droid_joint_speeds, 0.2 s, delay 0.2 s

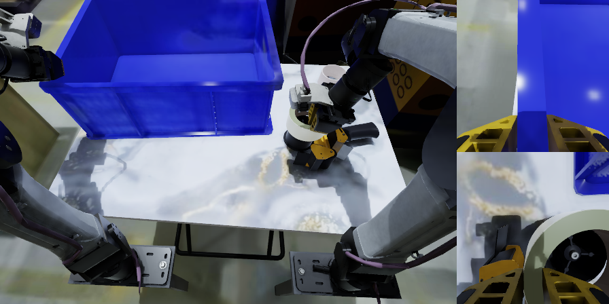R joints -2 98 76 -69 -18 -94, 305 -186 126, 0 31 -95, 100 5 2, 13. L joints 37 95 79 -37 25 24, 386 436 207, 70 0 -72, 5 -100 5, 20. Camera -61 -1 562, 54 3 -84, 4 -100 -1

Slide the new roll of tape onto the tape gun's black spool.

[0.00, 0.00, -0.03, 0.04, 0.00, 0.00, 1.00, 0.01, -0.06, -0.17, 0.17, 0.03, -0.04, 1.00]
